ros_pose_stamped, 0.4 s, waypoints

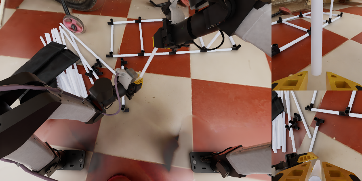R 386 -71 233, 33 56 -76, 33 -82 -46, 12. L 328 -5 89, 63 -76 -18, -77 -64 1, 21. Camera 71 -4 558, 39 2 -92, 1 -100 -2
right_pose: {position: {x: 0.3864, y: -0.0705, z: 0.2326}, orientation: {x: -0.930, y: -0.116, z: -0.213, w: 0.275}}
right_gripper: {position: 0.0115}
left_pose: {position: {x: 0.3278, y: -0.0053, z: 0.0895}, orientation: {x: 0.696, y: -0.323, z: 0.580, w: 0.274}}
left_gripper: {position: 0.0208}

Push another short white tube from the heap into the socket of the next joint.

right_pose: {position: {x: 0.4657, y: -0.1427, z: 0.2442}, orientation: {x: -0.937, y: -0.105, z: -0.284, w: 0.174}}
right_gripper: {position: 0.0000}
left_pose: {position: {x: 0.2861, y: 0.0849, z: 0.0989}, orientation: {x: 0.811, y: -0.213, z: 0.510, w: 0.191}}
left_gripper: {position: 0.0206}
